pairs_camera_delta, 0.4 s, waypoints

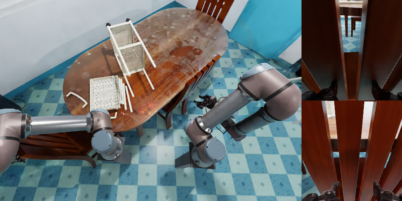R 394 -12 1212, -60 -33 73, 73 -60 33, 64. L -837 301 1080, 52 -28 81, 76 58 -29, 64. Camera 1021, 2 -46 -89

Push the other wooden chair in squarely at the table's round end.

R: position x=+0 y=+0 z=+0 grip=-1 | L: position x=+22 y=-36 z=+15 rotation rx=+0.1 ry=+1.2 rz=+1.0 grip=-1
